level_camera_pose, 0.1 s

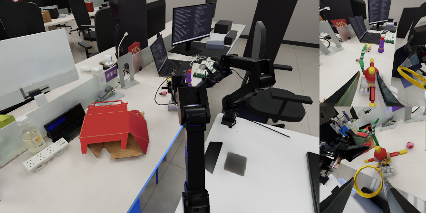R 215 525 902, -86 46 -20, 2 43 90, 63. L 100 513 897, 7 30 95, 100 1 -8, 35. Camera 688, 0 59 81, 100 0 0
R554631475414546480502543590063 L525628474507530595600501492035

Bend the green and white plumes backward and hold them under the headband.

R554631475414546479502543590021 L525629477508531595600501492000
